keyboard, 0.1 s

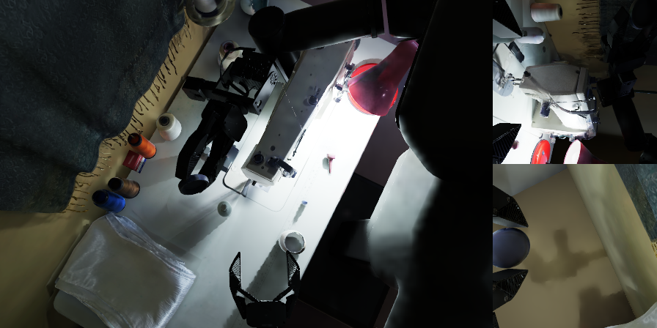R -103 677 92, -45 -8 -89, 34 91 -26, 53. L 37 833 -30, -3 14 99, 100 -4 3, 98. Camera 1000, 0 98 18, 100 0 0

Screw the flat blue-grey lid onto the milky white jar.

R> x41 L> d8 f10 s4 k2 e2 x1
